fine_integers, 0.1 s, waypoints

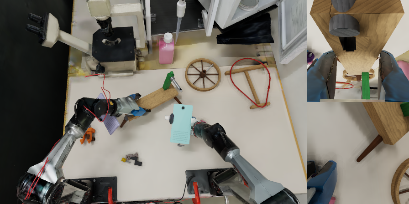R 256 -170 32, 38 25 -89, 92 -18 34, 27. L 336 15 110, 25 -45 -86, 88 47 1, 68. Camera 46 -24 984, 32 -1 -95, -7 -100 -1
25625,-16987,3245,22588,19679,7080,2678,33616,1502,11027,13688,22715,-3701,6782

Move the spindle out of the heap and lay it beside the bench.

25678,-17072,2323,22479,19763,6981,2754,33520,1559,10837,13860,22726,-3617,3018
